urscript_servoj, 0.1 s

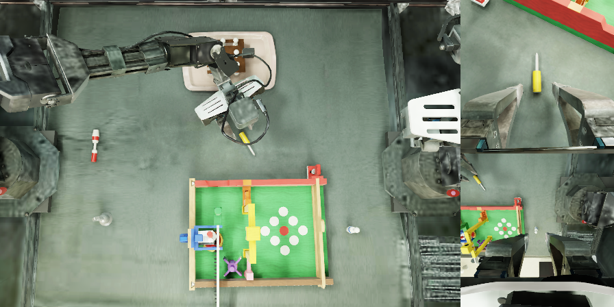R joints -1 -32 9 1 112 89, 0 -296 338, 0 1 -100, 0 -100 -1, 23. L joints 24 37 -8 -42 63 105, 93 -44 35, -53 -30 -79, -50 87 0, 36. Camera -116 -4 858, 18 -2 -98, 0 -100 2
servoj([-0.0231, -0.5531, 0.1526, 0.0125, 1.9547, 1.5544]) # right
rq_move(140) # right
servoj([0.4256, 0.6453, -0.1395, -0.7399, 1.1051, 1.8245]) # left
rq_move(75) # left

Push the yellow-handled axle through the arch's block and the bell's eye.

rq_move(136) # right
servoj([0.4225, 0.6481, -0.1314, -0.7448, 1.0929, 1.8325]) # left
rq_move(78) # left
